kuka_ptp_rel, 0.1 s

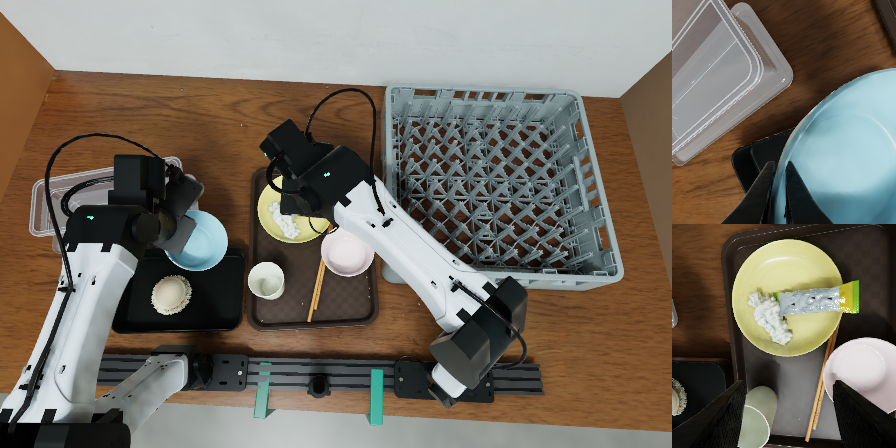R joints 46 106 103 -66 5 44, 311 37 220, 32 20 -93, 2 -98 -20, 52. L joints 1 70 61 -60 -12 28, 264 294 190, 35 21 -91, -34 -88 -33, 6. Camera 35 -22 841, 35 0 -94, 4 -100 1

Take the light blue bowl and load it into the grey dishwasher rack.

R: PTP_REL {A1 0.03, A2 -0.03, A3 0.08, A4 -0.07, A5 0.01, A6 0.02}
L: PTP_REL {A1 -3.24, A2 1.79, A3 -1.01, A4 4.20, A5 2.29, A6 -8.44}
L: GRIP(0.0)
